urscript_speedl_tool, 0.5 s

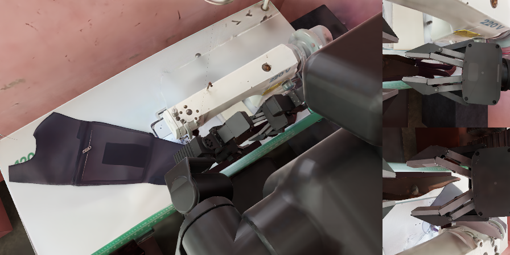R 174 781 227, -64 71 -30, -43 0 90, 31. L 133 769 206, 60 71 37, 53 0 -85, 60. Camera 939, 0 96 29, 100 0 0

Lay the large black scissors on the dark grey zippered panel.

speedl(in_tool([-0.001, 0.000, 0.000, 0.00, 0.00, 0.00]), a=5) # right
rq_move(255) # right
speedl(in_tool([-0.013, 0.000, 0.023, 0.00, 0.00, 0.00]), a=5) # left
rq_move(250) # left
